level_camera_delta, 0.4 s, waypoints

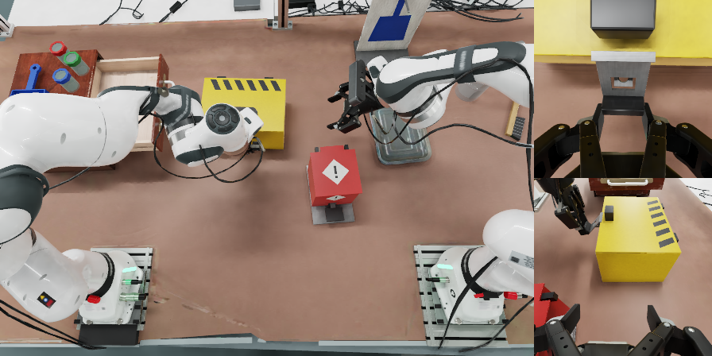R 149 867 496, -70 71 7, 9 0 100, 88. L -129 932 407, -2 97 23, 100 3 -3, 45. Camera 1038, -4 95 32, 100 5 0

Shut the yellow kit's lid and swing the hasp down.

R500500500500500500499 L499512512521504495460
